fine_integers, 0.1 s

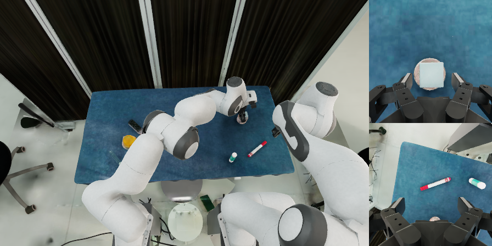R 327 -443 281, 0 1 -100, -31 95 1, 85. L 542 -338 66, 0 -34 -94, -100 -5 1, 65. Camera -89 13 1160, 47 -1 -88, -1 -100 1
32692,-44318,28084,-4872,30983,101,8497,54238,-33810,6554,20817,-19815,3478,6457

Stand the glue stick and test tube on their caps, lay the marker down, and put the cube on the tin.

32688,-44330,28084,-4884,30973,78,8491,54356,-32760,10235,20788,-19812,3669,6433
